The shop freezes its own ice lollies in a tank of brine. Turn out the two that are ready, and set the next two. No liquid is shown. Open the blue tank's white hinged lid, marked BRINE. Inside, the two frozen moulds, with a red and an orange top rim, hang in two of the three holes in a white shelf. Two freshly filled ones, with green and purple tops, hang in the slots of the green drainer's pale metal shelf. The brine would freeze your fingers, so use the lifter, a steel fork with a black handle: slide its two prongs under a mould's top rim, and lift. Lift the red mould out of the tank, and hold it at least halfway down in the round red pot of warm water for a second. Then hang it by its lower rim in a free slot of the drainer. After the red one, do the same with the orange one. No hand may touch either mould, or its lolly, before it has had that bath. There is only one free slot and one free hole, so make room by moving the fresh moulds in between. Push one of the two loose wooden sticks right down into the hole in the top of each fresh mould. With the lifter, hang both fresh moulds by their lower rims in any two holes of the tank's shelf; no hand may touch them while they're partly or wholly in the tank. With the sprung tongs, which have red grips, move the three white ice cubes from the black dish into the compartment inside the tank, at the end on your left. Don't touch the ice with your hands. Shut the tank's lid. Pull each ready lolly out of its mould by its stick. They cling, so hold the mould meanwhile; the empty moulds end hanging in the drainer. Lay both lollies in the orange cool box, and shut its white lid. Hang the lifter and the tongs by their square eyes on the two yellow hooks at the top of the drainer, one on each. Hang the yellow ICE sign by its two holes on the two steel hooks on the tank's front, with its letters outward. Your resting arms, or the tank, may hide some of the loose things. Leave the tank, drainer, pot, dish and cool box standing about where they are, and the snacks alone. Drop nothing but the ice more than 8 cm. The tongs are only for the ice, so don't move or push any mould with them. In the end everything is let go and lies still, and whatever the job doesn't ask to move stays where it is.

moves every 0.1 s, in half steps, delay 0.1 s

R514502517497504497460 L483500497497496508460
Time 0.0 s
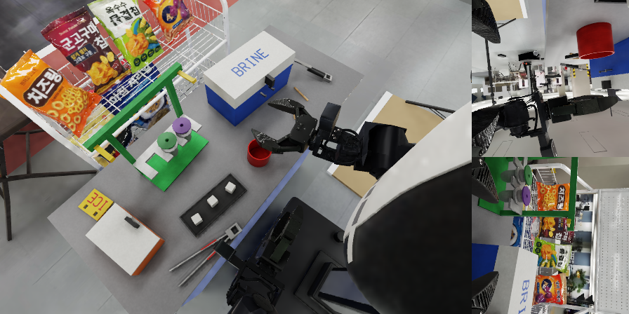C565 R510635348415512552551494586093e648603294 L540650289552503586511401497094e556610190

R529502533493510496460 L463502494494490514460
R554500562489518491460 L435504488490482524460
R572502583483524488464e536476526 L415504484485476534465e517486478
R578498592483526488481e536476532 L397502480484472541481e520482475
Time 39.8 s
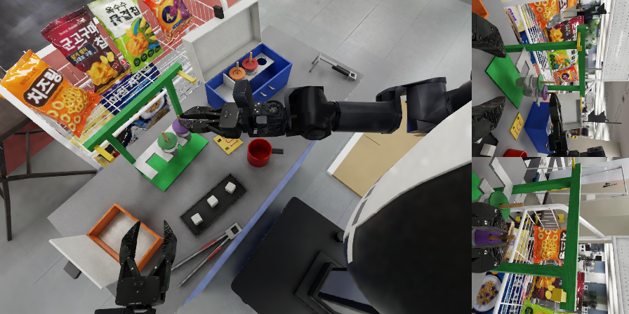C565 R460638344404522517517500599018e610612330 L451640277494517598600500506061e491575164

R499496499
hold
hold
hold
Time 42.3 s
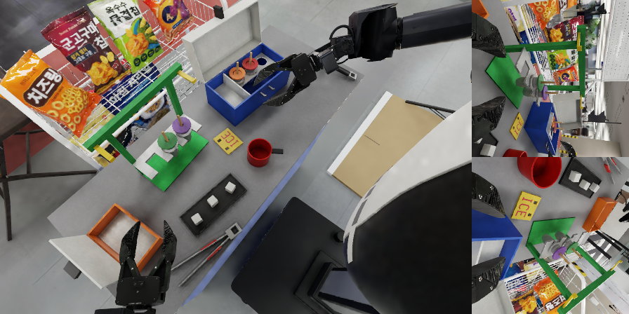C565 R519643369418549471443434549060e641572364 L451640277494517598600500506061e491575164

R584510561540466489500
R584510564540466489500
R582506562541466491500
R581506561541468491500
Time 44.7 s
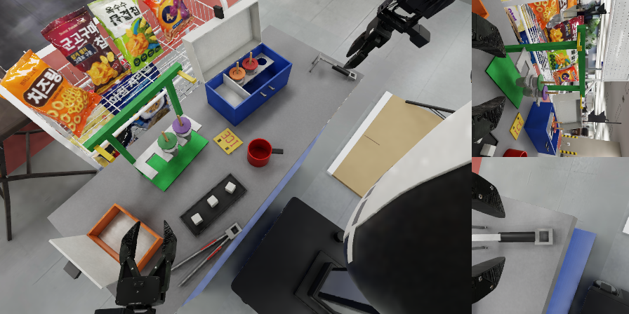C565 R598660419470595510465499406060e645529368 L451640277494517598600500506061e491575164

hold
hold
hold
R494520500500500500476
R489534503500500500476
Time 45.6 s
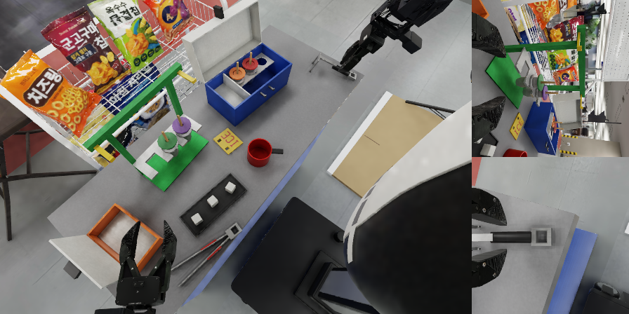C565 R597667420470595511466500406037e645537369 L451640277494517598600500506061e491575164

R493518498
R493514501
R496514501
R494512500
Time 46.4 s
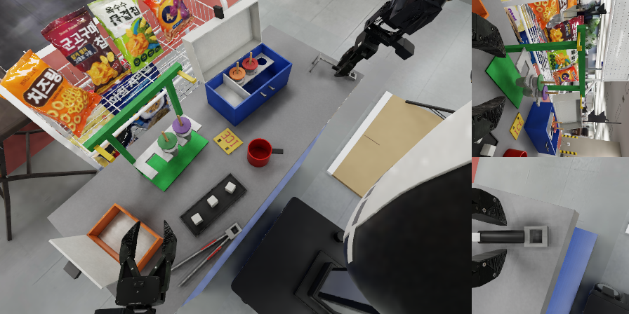C565 R595672420471595511466500406027e646544369 L451640277494517598600500506061e491575164

R496498501500500500473
R496498501500500500485
R496498501499500501485
R497498500501500501485
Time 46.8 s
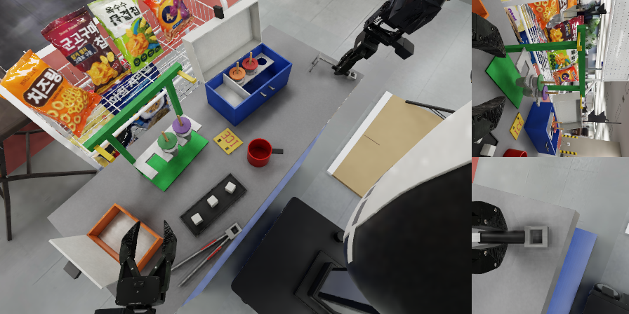C565 R595672420471595510466499406016e646544369 L451640277494517598600500506061e491575164

hold
hold
hold
hold
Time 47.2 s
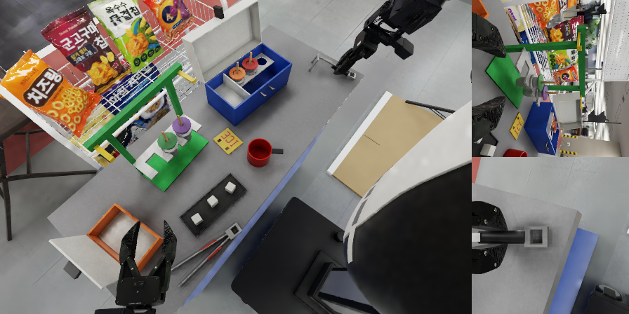C565 R595672420470595511466500406016e646542369 L451640277494517598600500506061e491575164

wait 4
R499480501
R499458501
R496450496496504501490
R493456484490508501490
R484466469482514504490
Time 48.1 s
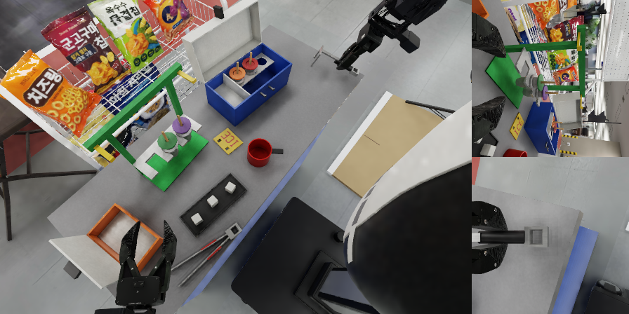C565 R595664419470595509462496408016e645536369 L451640277494517598600500506061e491575164

R474472459476520507490
R464474446469528511490
R459474437464534512490
R460474436463536511490
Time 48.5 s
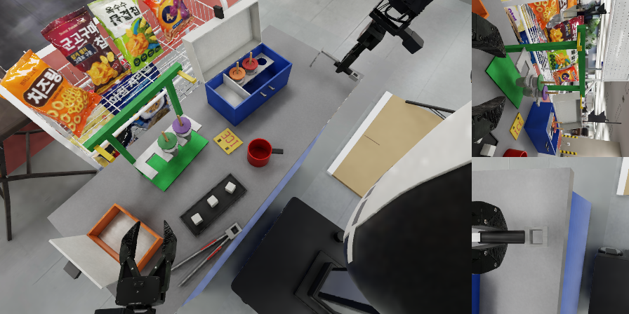C565 R588659406464593493445473421016e645533369 L451640277494517598600500506061e491575164

R459474437462536512490
R453474431460536513490
R449474424460536513490
R443472421462534515490
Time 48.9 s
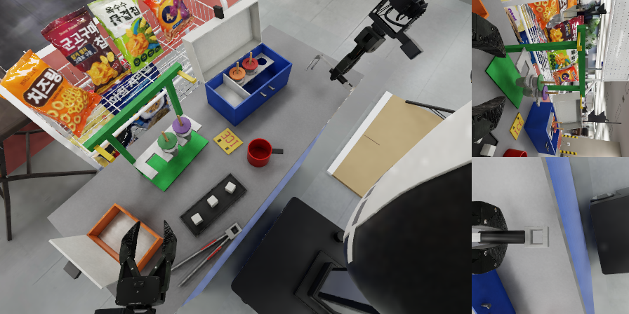C565 R578653391451584478431447451016e645533368 L451640277494517598600500506061e491575164

R438472416460532516490
R433472420460532516490
R428472420460534516490
R425474420460534516490
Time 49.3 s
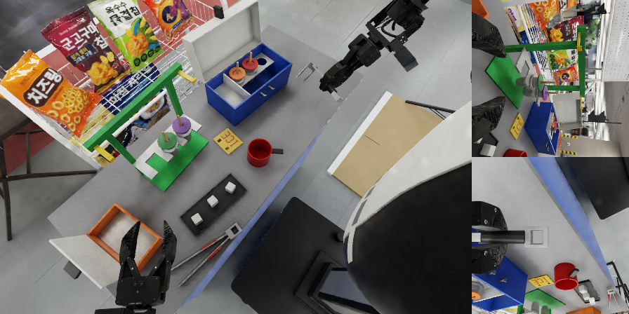C565 R563646375434569470431429488016e646535368 L451640277494517598600500506061e491575164

R426478418460532516490
R422478420460532516490
R418476421459532518490
R415474424457532519490
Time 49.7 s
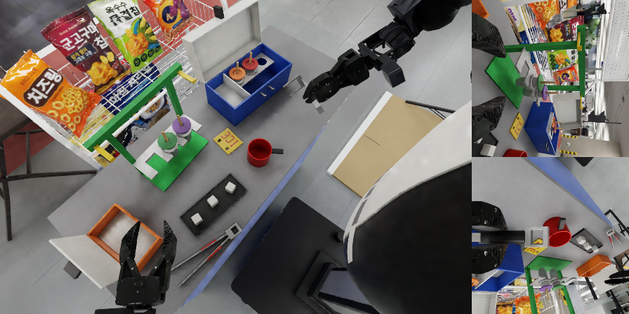C565 R546641360419551472442423527016e647540368 L451640277494517598600500506061e491575164

R415476426459534518490
R412474429459534518490
R409474426457532519490
R406474432457532519490
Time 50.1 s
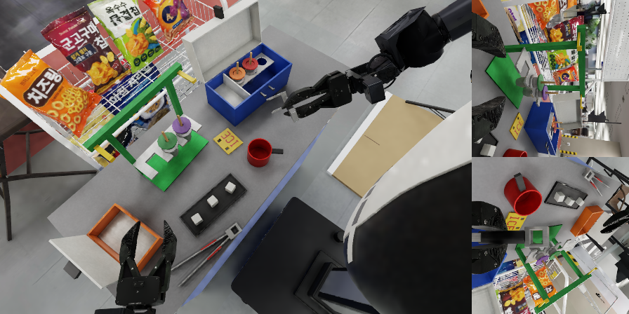C565 R528636347407532482464430562016e647554366 L451640277494517598600500506061e491575164

R405474436459534518490
R403474440460534519490
R403474440459534521490e484634435
R402478447457534519490e472640419
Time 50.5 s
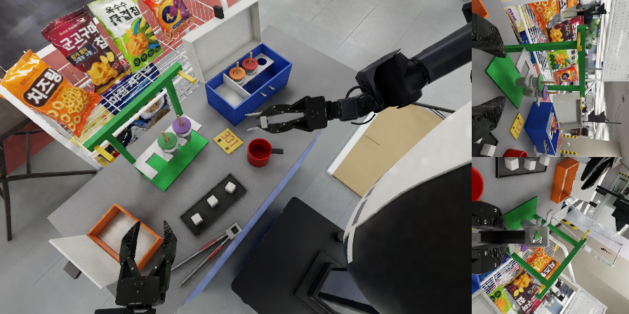C565 R508632335401517499491450586016e643578357 L451640277494517598600500506061e491575164

R399476453457536519490
R397478460460536519490
R396482462460534519490
R401488470463532516490
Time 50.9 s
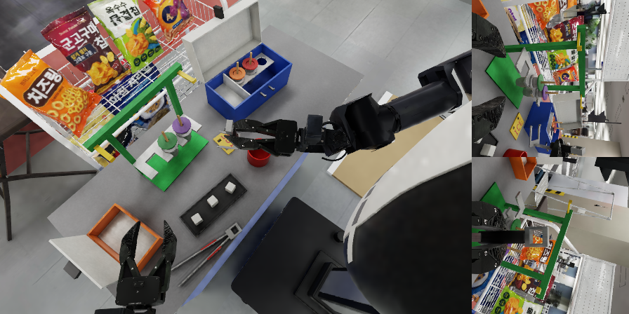C565 R487628326403507522520479596016e632602338 L451640277494517598600500506061e491575164

R408494477466530514490
R424496490476522510490
R438498499484514507490
R447498515493508504490
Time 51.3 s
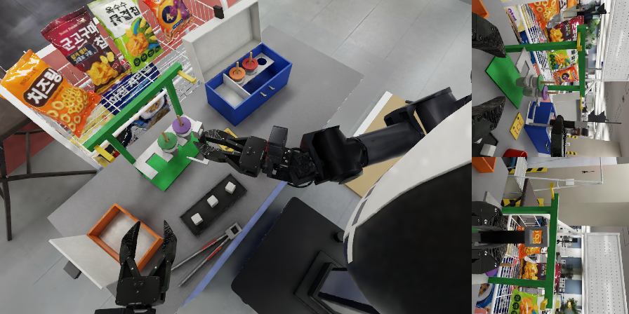C565 R471627322407506536536499593016e617614323 L451640277494517598600500506061e491575164

R450496520
R470494518
R489494508
hold
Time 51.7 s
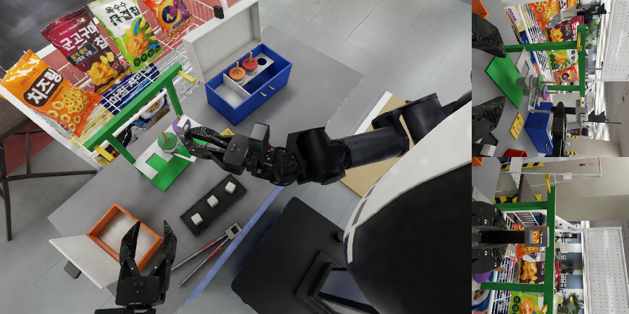C565 R465627325407506537537500593016e610615321 L451640277494517598600500506061e491575164

R497498500
R497496500
R499496501
R499496501
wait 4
R484496507
R470494515
R460498522
R454504522
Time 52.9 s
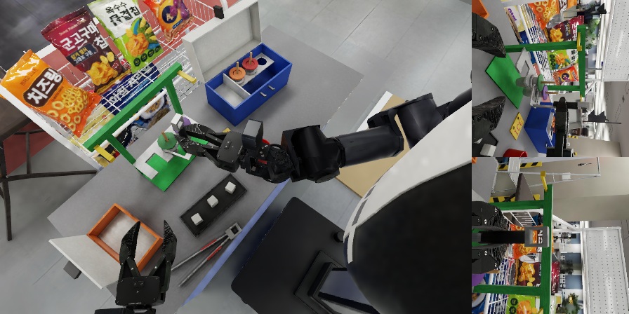C565 R460626327407505537537501593016e605615322 L451640277494517598600500506061e491575164

R456504520e454494522
R459504521e456490526
R477502511
R493504501
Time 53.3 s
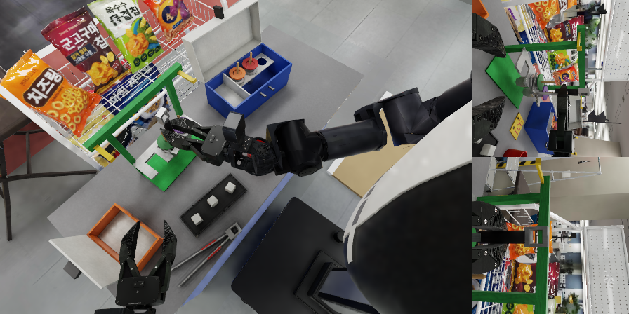C565 R452626331407505538538501593016e598614324 L451640277494517598600500506061e491575164

R500494497
R500482500
R507474496
R514476495
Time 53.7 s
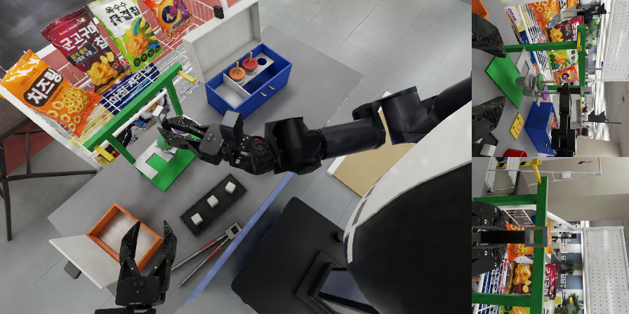C565 R452623330407505537537500593016e599614325 L451640277494517598600500506061e491575164

R531484478e522496520
R549492464e534496518
R555496453
R557496453
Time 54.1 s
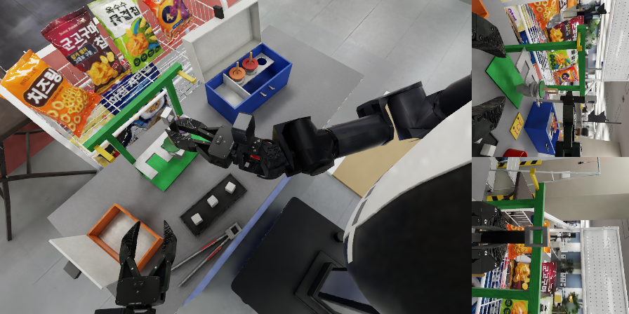C565 R461621325408505538538500593016e604613328 L451640277494517598600500506061e491575164

R549494473
R538486491
R534468520500504500490
R533458540500508500490
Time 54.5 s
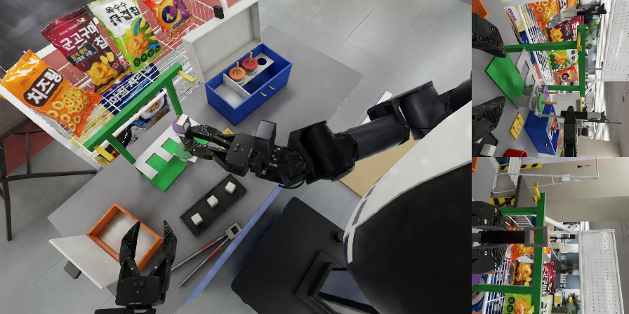C565 R469619322408506538538500593016e611612330 L451640277494517598600500506061e491575164

R546442570500510503490
R558436583500512503490
R571438596501514501490
R575444595500512503490
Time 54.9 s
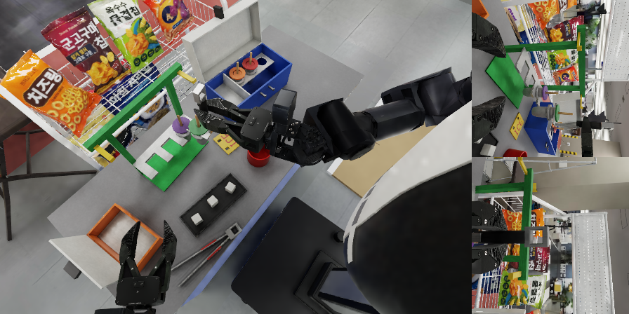C565 R480607338411506545545501589016e621607337 L451640277494517598600500506061e491575164

R582460602501514501490
R585470602500514500490e584450527
R585484602500514500490e585446521
R583492603501514501490
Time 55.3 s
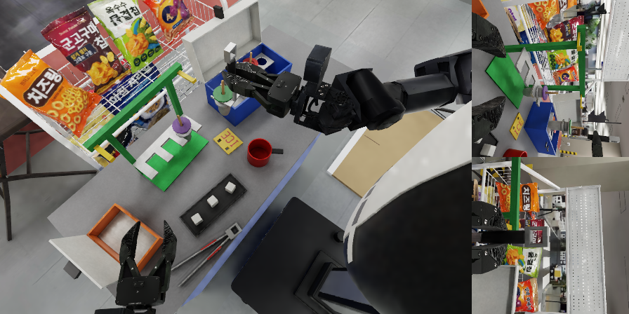C565 R497601359416505554554501584016e636597344 L451640277494517598600500506061e491575164

R579502607501512499490
R576506610501512499490
R572508617501514499490
R565512618501514499490
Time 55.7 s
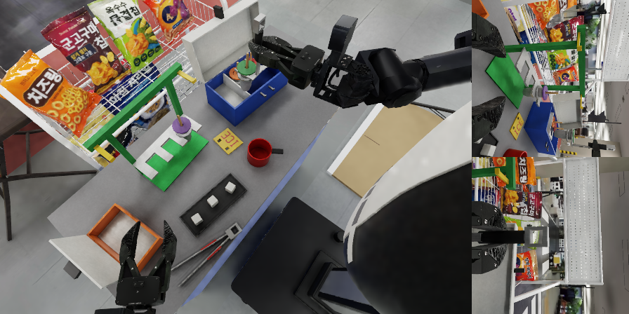C565 R512602382421505561561502579016e648584350 L451640277494517598600500506061e491575164

R556508624501514499490e525460509
R549506625501514499490e517472506
R538498619503512500490
R528494609504512499490
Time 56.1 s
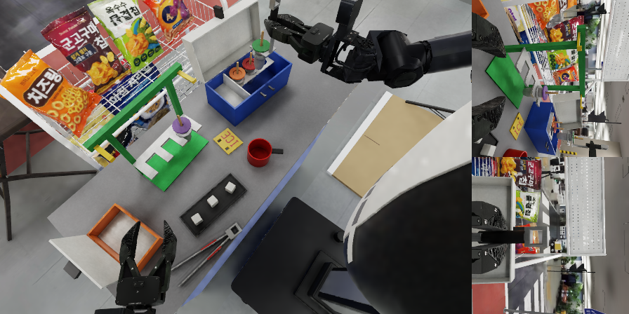C565 R521603406426506567567502574016e652577352 L451640277494517598600500506061e491575164

R517494584501510499490
R508494560
R502516534
R504538521503504500490
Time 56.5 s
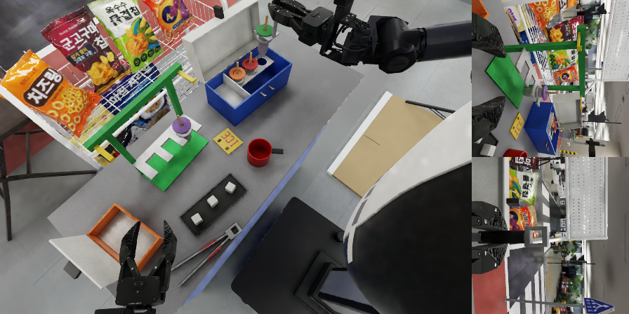C565 R524604419429505570570501571016e650578353 L451640277494517598600500506061e491575164

R503552509
R500550503
R500524503
R500506503
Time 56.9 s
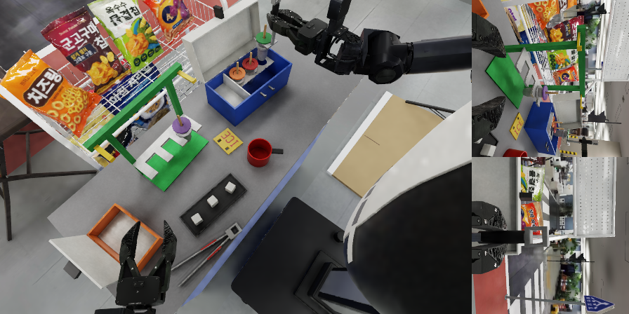C565 R524614419430506571571500570016e648583350 L451640277494517598600500506061e491575164

R500494503
R500496503
R501496501
R501496501
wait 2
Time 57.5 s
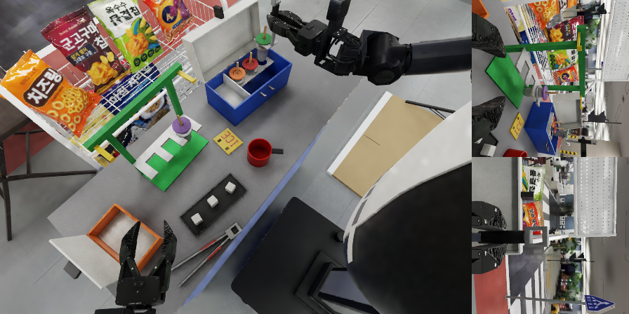C565 R524613420430505571571501570016e648584350 L451640277494517598600500506061e491575164

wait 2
R500510500
R501520501
R503532500
R500534500
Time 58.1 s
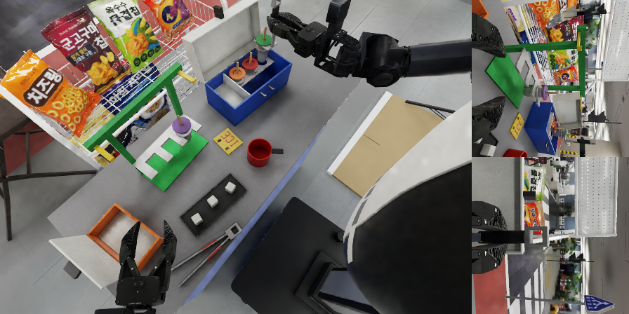C565 R524616420430505571571500570016e647586349 L451640277494517598600500506061e491575164

R499544499
R500554500
R501558501
R500554503
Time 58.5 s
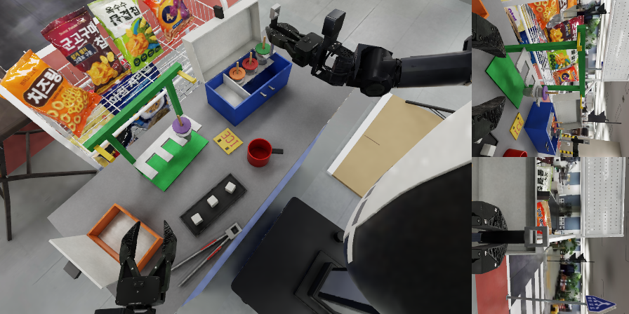C565 R524626419430505571571500570016e645591346 L451640277494517598600500506061e491575164

R499542501
R499532501
R499520501
R501514499
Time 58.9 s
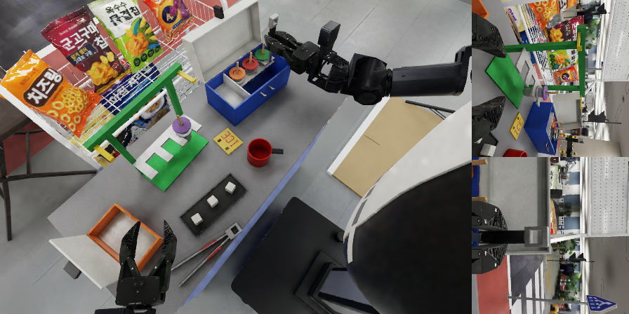C565 R524631420430504571571500570016e642595343 L451640277494517598600500506061e492575164

R501508499
R501508499
R500508497
R500508497
R501508499
R500506500
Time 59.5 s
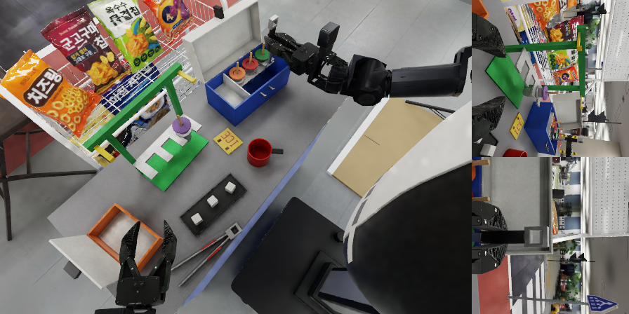C565 R524632420430505571571500570016e642595343 L451640277494517598600500506061e492575164

R500504500
hold
hold
hold
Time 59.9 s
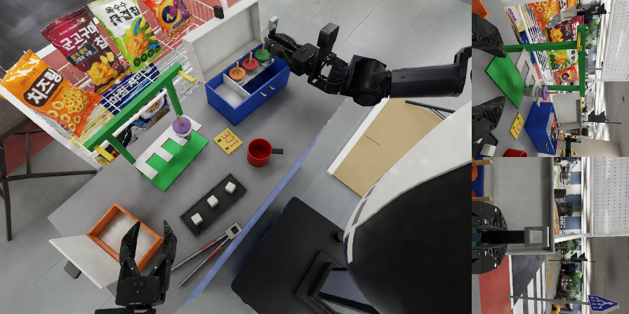C565 R524632420430505571571500570016e643595343 L451640277494517598600500506061e492575164

R510500487
R523500475
R533502465
R536500462
R533500465
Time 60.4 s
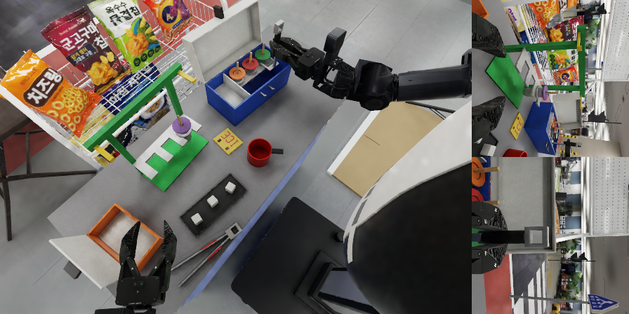C565 R530633414430505571572501570016e647593341 L451640277494517598600500506061e492575164

R530500468
R519488482
R506476494
R500452500
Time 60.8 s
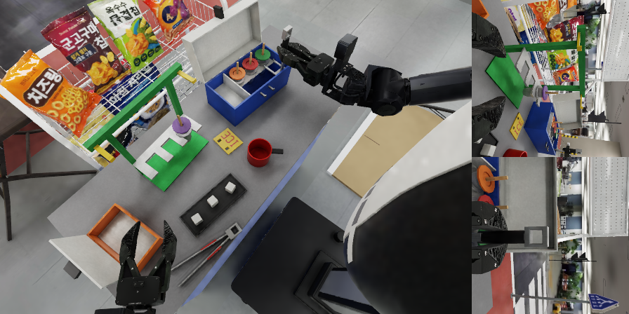C565 R534631410430505571572500570016e651589341 L451640277494517598600500506061e492575164

R499442499
R492444491
R487456487
R472472471
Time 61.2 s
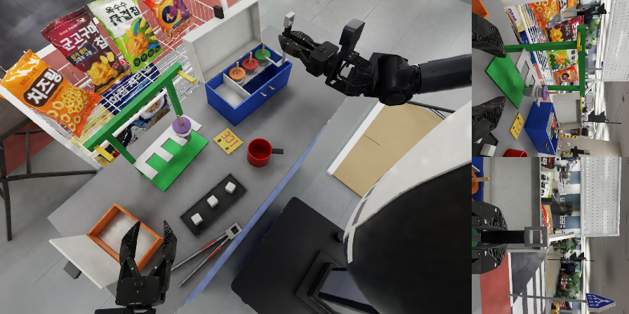C565 R533621409430505572572500570016e653584344 L451640277494517598600500506061e492575164

R461482460
R455484454
R458484460
R469500471e485530481
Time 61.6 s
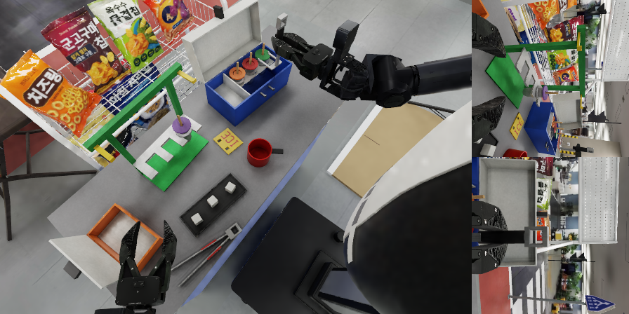C565 R525618401430506572572500570016e651587344 L451640277494517598600500506061e492575164

R481516480e486532477
R492534491
R496538499
R500524500
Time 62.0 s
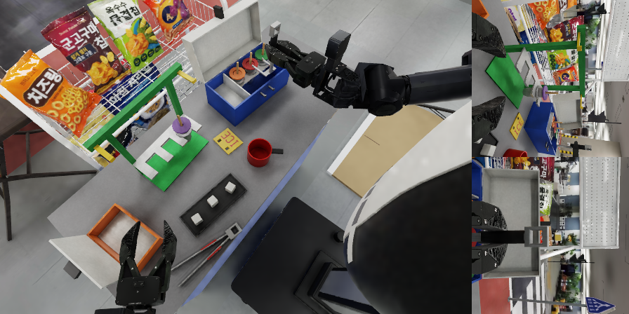C565 R522623399430505571571501570016e649592340 L451640277494517598600500506061e492575164

R500508500
hold
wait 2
R500514500
R500532500
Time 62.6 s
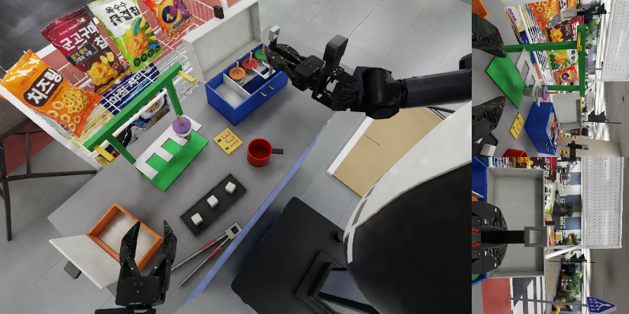C565 R522625399430505571571501570016e647594339 L451640277494517598600500506061e492575164

R496540504
R490536510
R481518521
R477506528
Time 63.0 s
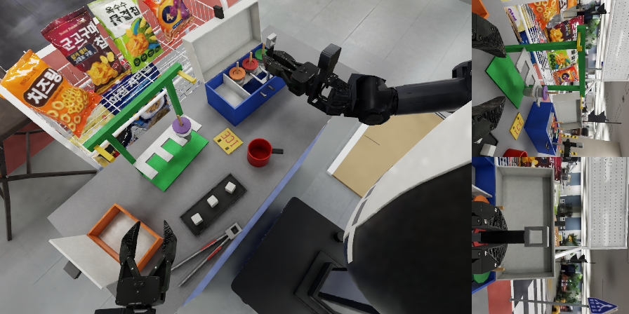C565 R520632400430505571571500570016e644598337 L451640277494517598600500506061e492575164

R473496532
R470498532
R473500529
R474500528
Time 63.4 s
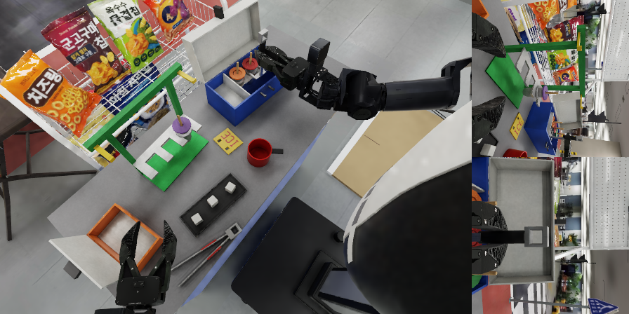C565 R514632407430505571571500570016e639600339 L451640277494517598600500506061e492575164

R486500517
R496500507
R500490500
R500478500
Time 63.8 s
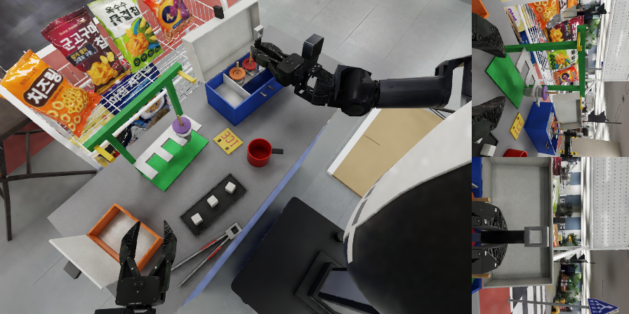C565 R512632408430506571571500570016e637600340 L451640277494517598600500506061e492575164

R501450501
R503434500
R500408500
R499398499
